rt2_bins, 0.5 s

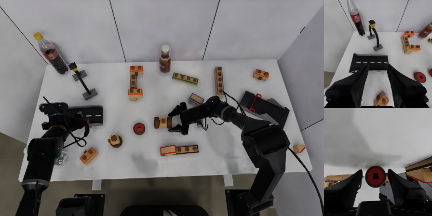R 324 -36 23, -1 73 -68, -100 2 4, 67. L 300 330 183, 73 7 -68, 7 -100 -2, 47. Camera 2 13 852, 43 -1 -90, -2 -100 0

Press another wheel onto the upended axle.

0 130 102 158 121 114 136 82 133 115 121 93 147 145 106
